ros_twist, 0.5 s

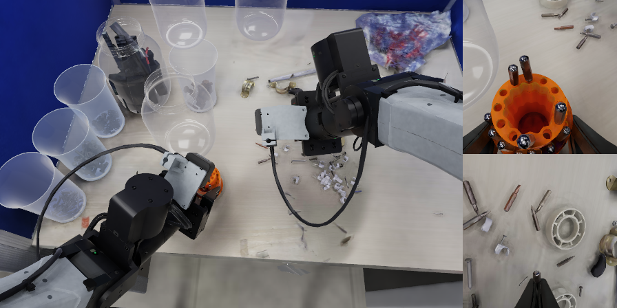R 351 -93 68, 39 25 -89, 89 14 43, 3. L 244 77 42, 71 -40 -57, -49 -87 0, 53. Camera 51 4 564, 44 4 -90, 5 -100 -2

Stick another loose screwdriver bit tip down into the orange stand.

right_twist: {linear: {x: -0.136, y: 0.091, z: 0.009}, angular: {x: 1.52, y: 0.04, z: -0.54}}
right_gripper: {position: 0.001}
left_twist: {linear: {x: 0.000, y: 0.000, z: 0.000}, angular: {x: 0.00, y: 0.00, z: 0.00}}
left_gripper: {position: 0.042}
